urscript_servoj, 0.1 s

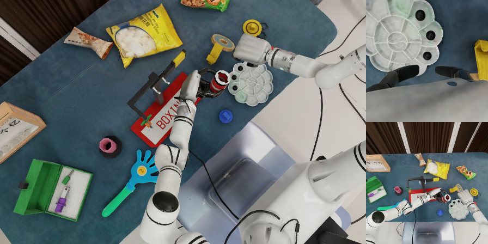R joints 34 -70 12 -106 -44 50 -64, 396 -281 71, -1 0 -100, 94 35 0, 24, tips 2 101 118, -13 123 146, -18 69 92, -34 75 80, -51 77 69. L joints -76 -110 -12 -49 86 30 -66, 393 -147 119, -52 -83 -20, 86 -50 -13, 50, tips 0 92 125, 16 136 147, 20 69 88, 37 74 78, 53 77 69. Camera 256 158 1052, 13 -14 -98, -69 -73 1
servoj([0.5849, -1.2156, 0.2105, -1.8422, -0.7667, 0.8682, -1.1116]) # right
rq_move(196) # right
set_thumb([0.002, 0.101, 0.118]) # right
set_index([-0.013, 0.123, 0.146]) # right
set_middle([-0.018, 0.069, 0.092]) # right
set_ring([-0.034, 0.075, 0.080]) # right
set_little([-0.051, 0.077, 0.069]) # right
servoj([-1.3276, -1.9235, -0.2104, -0.8636, 1.5002, 0.5215, -1.1520]) # left
rq_move(133) # left
set_thumb([0.000, 0.092, 0.125]) # left
set_index([0.016, 0.136, 0.147]) # left
set_middle([0.020, 0.069, 0.088]) # left
set_ring([0.037, 0.074, 0.078]) # left
set_little([0.053, 0.077, 0.069]) # left

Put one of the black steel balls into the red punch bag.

servoj([0.5816, -1.2269, 0.2079, -1.8298, -0.7768, 0.8678, -1.1064]) # right
rq_move(202) # right
rq_move(255) # left
set_thumb([0.000, 0.091, 0.126]) # left
set_index([0.016, 0.135, 0.147]) # left
